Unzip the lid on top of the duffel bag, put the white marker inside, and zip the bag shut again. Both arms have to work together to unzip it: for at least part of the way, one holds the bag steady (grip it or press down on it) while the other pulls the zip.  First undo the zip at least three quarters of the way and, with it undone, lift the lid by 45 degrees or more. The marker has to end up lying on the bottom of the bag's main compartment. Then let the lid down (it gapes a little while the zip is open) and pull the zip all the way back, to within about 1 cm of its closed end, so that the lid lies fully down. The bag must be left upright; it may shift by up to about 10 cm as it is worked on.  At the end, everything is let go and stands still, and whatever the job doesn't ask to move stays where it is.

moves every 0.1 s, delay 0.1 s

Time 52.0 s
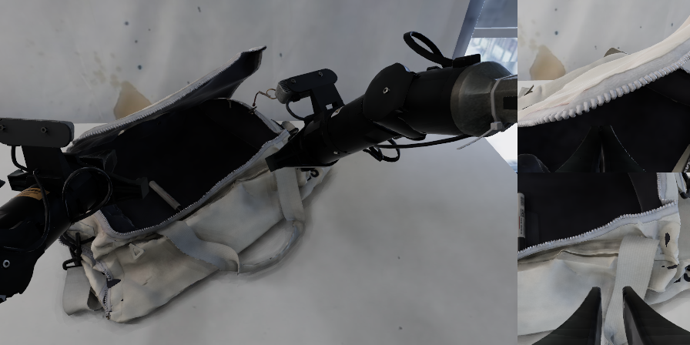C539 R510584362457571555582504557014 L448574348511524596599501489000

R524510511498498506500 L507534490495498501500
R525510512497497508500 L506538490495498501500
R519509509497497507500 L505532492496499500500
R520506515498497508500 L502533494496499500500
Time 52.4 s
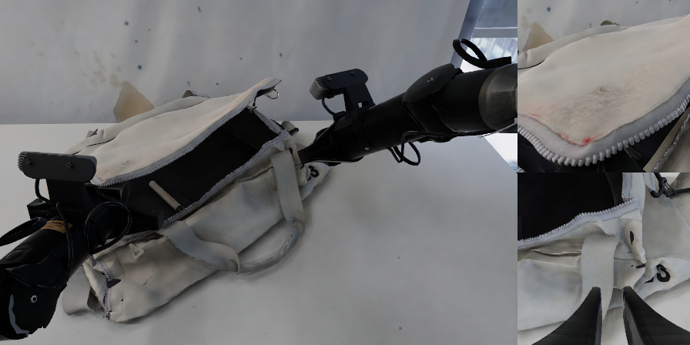C539 R521586368451568554580511559014 L452585344510529595599503488000

R521505519499496510500 L502535496497499500500
R515504514499496508500 L501528497
R514506518497499509495 L501522491498500501500
R512508525495501509495 L501518485
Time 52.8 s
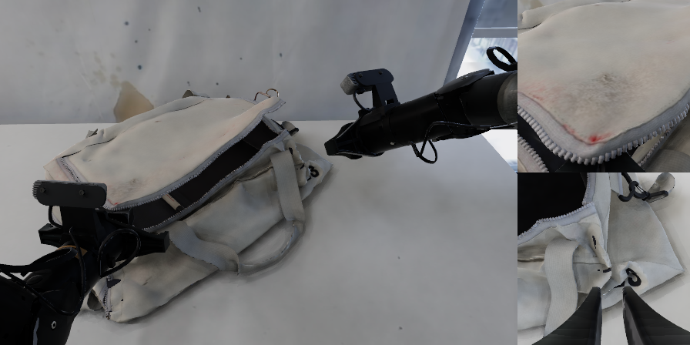C539 R530588375446564554579517559012 L452594342509533594600502490000

R507507519495501508500 L500515487
R502509523493504508500 L500504480498501500500
R496512528491506509500 L499494472498501499500
R493509521492505508500 L498493476
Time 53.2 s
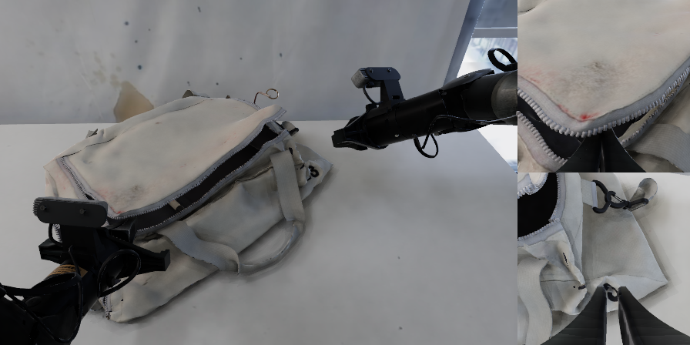C539 R533590384443562553579525555007 L453597337511533594599502488000

R492511518492505507493 L505487483497507496500
R490511519492504506493 L512481488495513494500
R490508513494502505500 L515473484495519496500
R491506504495500503500 L514470480495522500500
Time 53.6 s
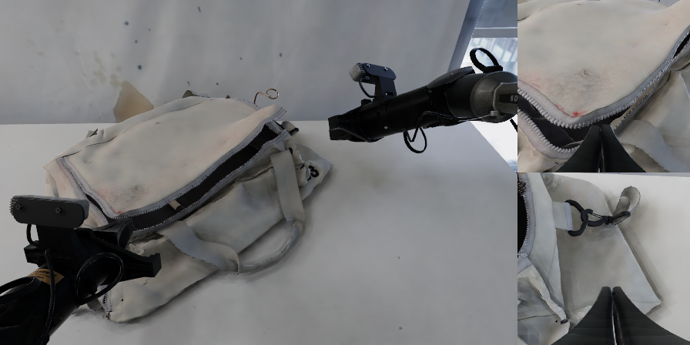C539 R533593393443562554582534547000 L455590332521534592598495480000

R492504497497498501500 L509481483496516502500
R492502495 L510481493496514507514
R493502495 L512475503497513510509
R492502495 L510476507499510509500
